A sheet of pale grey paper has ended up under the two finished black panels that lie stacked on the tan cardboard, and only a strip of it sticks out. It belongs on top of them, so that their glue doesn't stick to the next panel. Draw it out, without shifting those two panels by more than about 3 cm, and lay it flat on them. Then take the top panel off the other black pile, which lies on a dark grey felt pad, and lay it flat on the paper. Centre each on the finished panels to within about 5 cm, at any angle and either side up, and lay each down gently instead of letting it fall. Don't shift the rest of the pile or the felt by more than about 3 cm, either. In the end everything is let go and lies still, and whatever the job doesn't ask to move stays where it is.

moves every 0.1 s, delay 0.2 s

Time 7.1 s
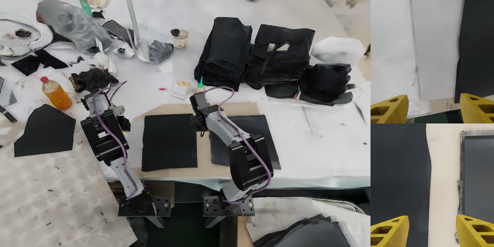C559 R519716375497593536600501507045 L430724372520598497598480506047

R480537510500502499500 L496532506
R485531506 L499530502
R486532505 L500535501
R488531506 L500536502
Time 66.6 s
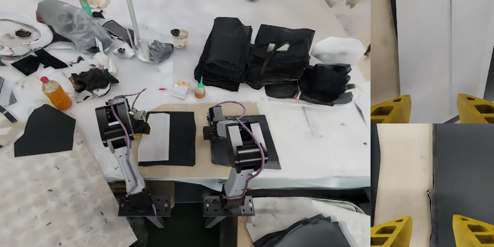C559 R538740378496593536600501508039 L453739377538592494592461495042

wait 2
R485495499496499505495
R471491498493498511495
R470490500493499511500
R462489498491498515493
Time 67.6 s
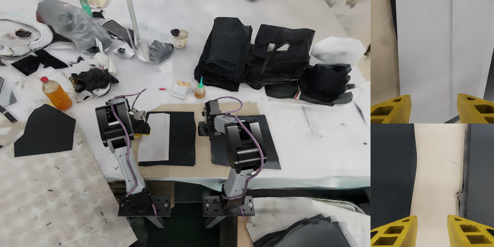C559 R525733380480593530598518510028 L453739377538592494592461495042

R463504489486498514500
R459506490487498515494
R456507490487499516494
R458508491488499515500
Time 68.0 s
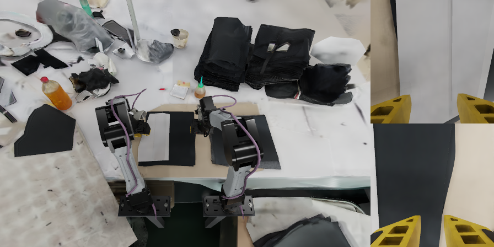C559 R516732378468592521595531510020 L453739377538592494592461495042

R455510493489500516494
R453512494489500518494
R455512497491500517500
R452513498491500518500
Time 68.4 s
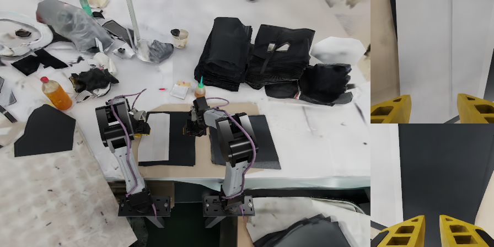C559 R504734376454588511589546507011 L453739377538592494592461495042

R450513499491500518500
R452511500492500518500
R452515500492500517490 L495503500500498501500
R453517499493501517489 L490505500500496503500
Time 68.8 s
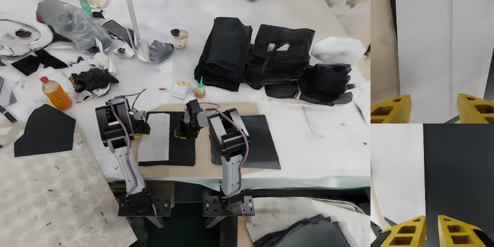C559 R493738374443582505582557503011 L453739377538592494592461495042

R464513501495500513500 L491506501500497503500
R473515500497500509500 L486511501501495504500
R481517502498500506500 L482515503501493506500
R485517502499500505500 L483519502501494505500
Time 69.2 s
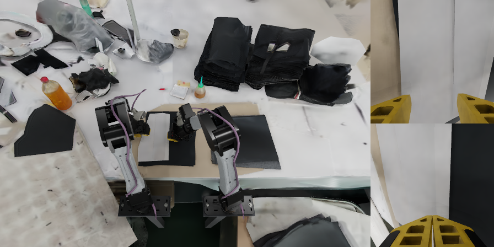C559 R482743373434575500575566498000 L452740377538592494592462495042

R488517500498499503500 L487521503501495504500
R491514499499499503500 L492520503501497503500
R492513498499498502500 L495519504501498503500
R492511498499498502500 L497513504501498503500
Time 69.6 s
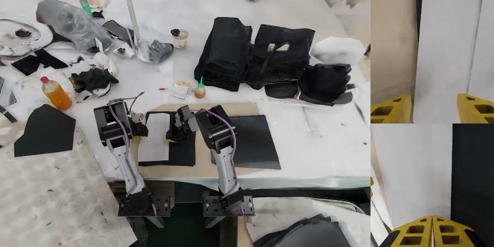C559 R480747375431573501573569497000 L449746377536593495593464499042

R493510496498498502500 L500509504501498503500
R493507496498498502500 L503505503501498502500
R493507496498498502500 L504504503501498502500
R494507496498498502500 L504502503
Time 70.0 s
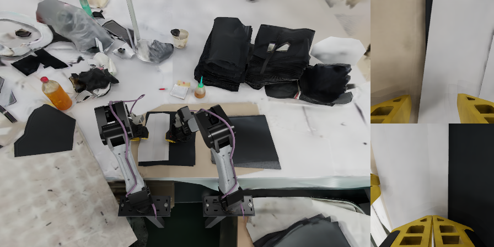C559 R479748375431572502572569497000 L449749377536593496593464500042

R494507496498498501500 L507502503
R495506496 L510502503
R496504496 L510502502
R498504496 L508502502
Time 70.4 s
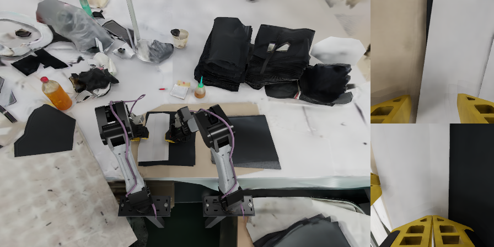C559 R478749375430572501571570498000 L450749377535594496594465501042

R500504496 L506502501
R501504497 L506502502
R501504497 L506502501
R501503497 L506502501
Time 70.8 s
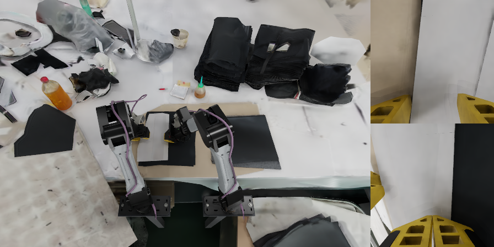C559 R477749375429571500571571498000 L450749377534594496594466501042

R502503497 L506502501
R502503497 L506502501
R502503497 L506502501
R502503497 L506502501
R501503497 L506502501
R502503497 L506502501
R501503498 L506502501
R501502498 L506502501
R501502498 L506502501
R501502498 L506502501
R501502498 L506502501
R501503498 L506501501
R501503498 L506500501
R501503498 L506497501
R501503498 L506494501
R501503498 L508488501
R501503498 L509483501
R501503498 L511479501
R501503498 L512474502
R501503498 L514471502
R501503498 L517471502
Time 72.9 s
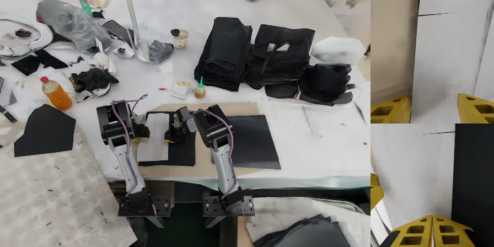C559 R477749375429571500571571498000 L451747377532595495595468501042

R501503498 L519472502502499498500
R501503498 L520473502501499497500
R501503498 L521475502501499497500
R501503498 L517476503502498498500
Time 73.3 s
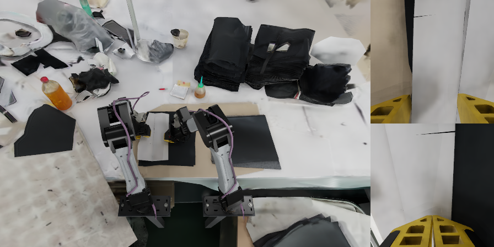C559 R477749375429571500571571498000 L454742377532595495595468500042

R501503498 L512479503503497494500
R501503498 L510482502504497491500
R501503499 L507487501503498488492
R501503499 L505490501503498487492
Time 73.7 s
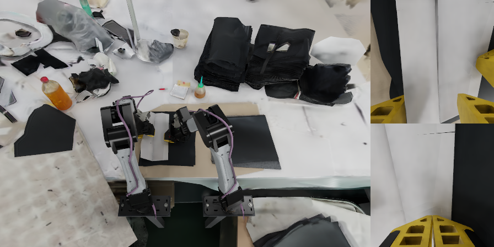C559 R477749375429571500571571498000 L459739376536593493593464500042

R501503498 L501493502503499489485
R501503498 L499496503502499491489
R501503498 L498499503502500493482
R501503499 L496501504502500495487
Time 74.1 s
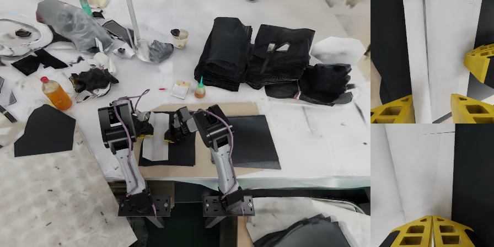C559 R477749375429571500571571498000 L459738375545589495589455501025

R501503499 L494500505502500496482
R501503498 L492500506502499497488
R501503498 L494499507502499497500
R501503499 L499497506503500497500
